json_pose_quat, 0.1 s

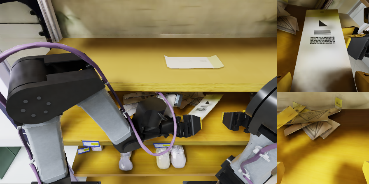R 234 -338 86, 85 31 -42, 26 -95 -18, 93. L 199 -160 99, 43 -87 -24, -65 -48 59, 73. Camera -155 6 526, 76 1 -65, 0 -100 -1
{"right": {"position": [0.234, -0.338, 0.086], "rotation": [0.145, -0.841, -0.064, -0.518], "gripper": 0.093}, "left": {"position": [0.199, -0.160, 0.099], "rotation": [0.477, 0.767, -0.179, 0.390], "gripper": 0.073}}

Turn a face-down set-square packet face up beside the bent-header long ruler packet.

{"right": {"position": [0.235, -0.316, 0.080], "rotation": [0.183, -0.846, 0.054, -0.498]}, "left": {"position": [0.194, -0.139, 0.101], "rotation": [0.518, 0.783, -0.067, 0.338], "gripper": 0.067}}
